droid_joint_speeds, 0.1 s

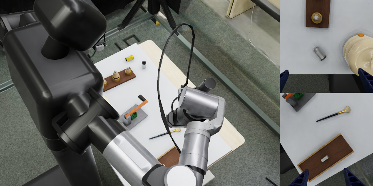R joints -29 -83 18 -122 -96 79 -106, 301 -255 326, 6 35 -94, 85 -51 -14, 50. L joints 9 47 -15 -147 33 101 45, 186 254 195, 17 0 -99, 2 -100 0, 103. Camera -134 -641 1369, 32 47 -83, 83 -56 0

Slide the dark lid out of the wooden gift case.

[0.12, 0.23, 0.36, -0.06, 0.59, -0.10, 1.92, 0.53, 0.00, 0.00, 0.00, 0.00, 0.00, 0.00, 0.00, 0.00]
